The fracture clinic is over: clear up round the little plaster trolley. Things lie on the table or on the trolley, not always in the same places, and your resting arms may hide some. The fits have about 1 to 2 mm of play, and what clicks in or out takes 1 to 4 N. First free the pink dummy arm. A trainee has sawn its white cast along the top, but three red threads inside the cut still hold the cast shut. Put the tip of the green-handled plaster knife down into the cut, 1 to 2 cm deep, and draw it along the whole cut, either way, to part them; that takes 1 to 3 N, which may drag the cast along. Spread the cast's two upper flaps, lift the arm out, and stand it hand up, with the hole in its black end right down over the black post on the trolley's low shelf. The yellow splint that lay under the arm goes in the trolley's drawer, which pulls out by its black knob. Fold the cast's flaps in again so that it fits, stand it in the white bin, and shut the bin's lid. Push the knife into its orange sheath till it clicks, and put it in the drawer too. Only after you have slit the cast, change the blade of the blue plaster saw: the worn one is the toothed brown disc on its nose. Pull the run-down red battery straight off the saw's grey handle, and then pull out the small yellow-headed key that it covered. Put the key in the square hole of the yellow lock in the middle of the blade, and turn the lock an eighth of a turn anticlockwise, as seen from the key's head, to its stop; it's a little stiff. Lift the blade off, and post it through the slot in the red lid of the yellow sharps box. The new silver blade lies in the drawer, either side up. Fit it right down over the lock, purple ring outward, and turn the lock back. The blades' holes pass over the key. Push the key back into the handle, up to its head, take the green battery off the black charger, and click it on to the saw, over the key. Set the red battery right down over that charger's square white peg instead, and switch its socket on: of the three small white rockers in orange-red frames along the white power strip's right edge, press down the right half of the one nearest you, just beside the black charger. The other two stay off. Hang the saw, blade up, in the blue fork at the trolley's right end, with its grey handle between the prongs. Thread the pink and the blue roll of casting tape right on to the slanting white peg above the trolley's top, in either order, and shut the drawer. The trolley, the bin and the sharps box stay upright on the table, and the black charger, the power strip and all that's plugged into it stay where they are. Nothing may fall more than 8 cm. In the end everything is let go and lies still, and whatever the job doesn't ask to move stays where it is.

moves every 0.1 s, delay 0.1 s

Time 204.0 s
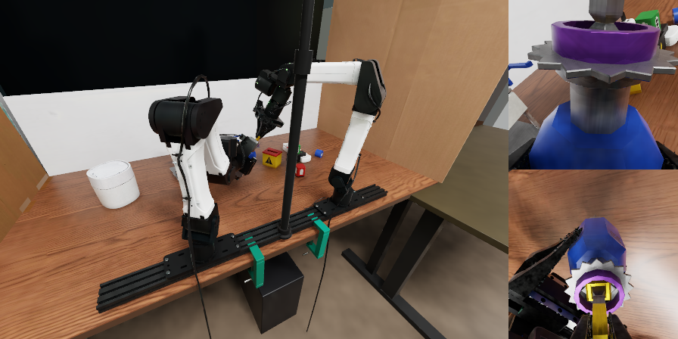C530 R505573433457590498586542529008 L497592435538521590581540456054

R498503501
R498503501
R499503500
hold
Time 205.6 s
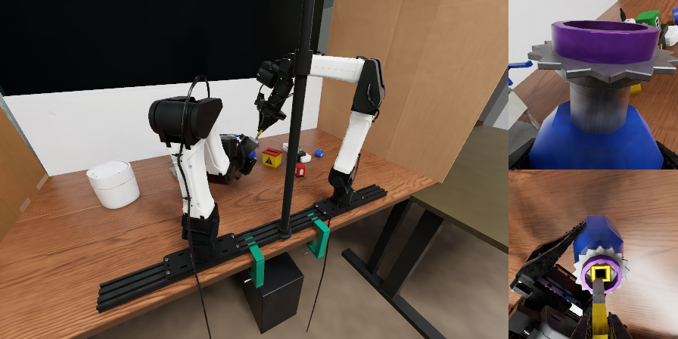C530 R507567433458591499586540531008 L497592435538521590581540456054

R505496500
R505496500
R504496500
R502496499
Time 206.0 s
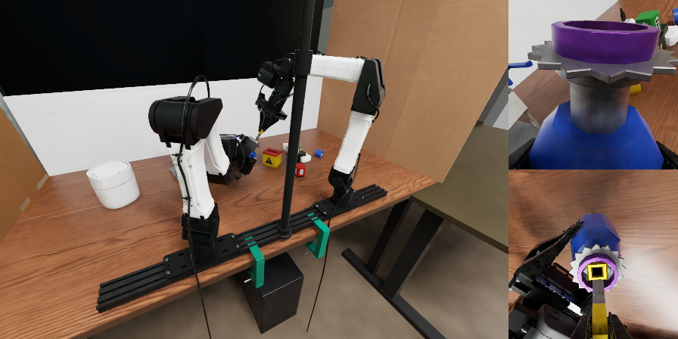C530 R508567434459591498587540530008 L497592435538521590581540456054

R502497499
R501497499
R501498499
R501499500
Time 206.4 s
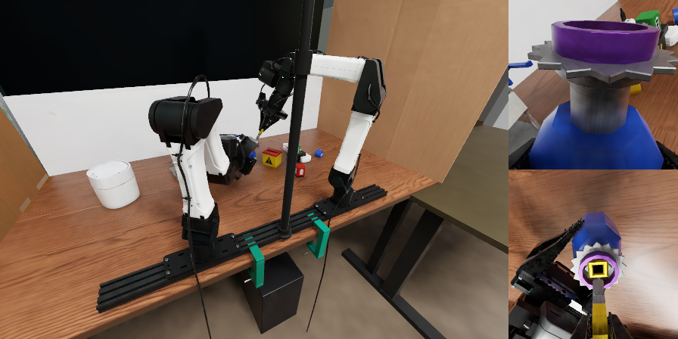C530 R508566433458591498586541530008 L497592435538521590581540456054

hold
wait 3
R505500498504499505493 L498498503495499491490
R511499496509498511493 L495496506490497482490
R519500492514496515493 L494491508486495470490
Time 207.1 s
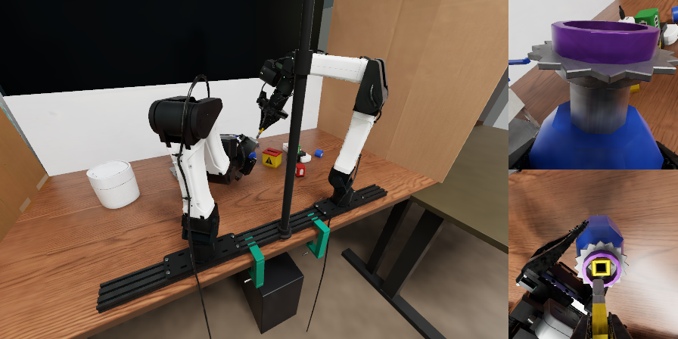C530 R508565434454589501584544531008 L497594435539524589582535455054

R523504490516494515493 L493483510484493463490
R523508490518493513493 L495480510483493458490
R522511490519493512493 L496478509482493456490
R521512491520493511493 L497479509481492456490
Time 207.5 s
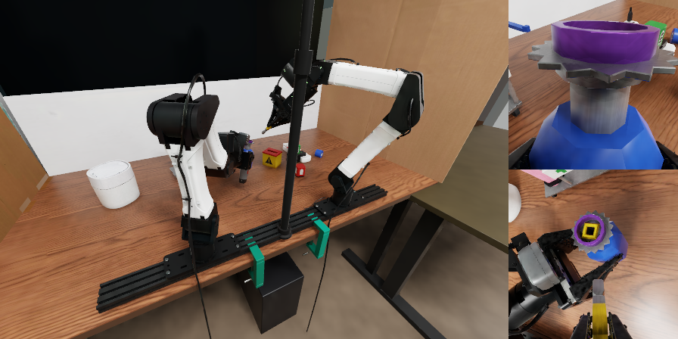C530 R516561431435574516572553545008 L494593439540528587591498459054

R520513492520494510493 L497480508480492456490
R519513492521494509493 L497478508480491456490
R519514492521495508493 L496478508480491456490
R519513493522495507493 L496478508480490456490
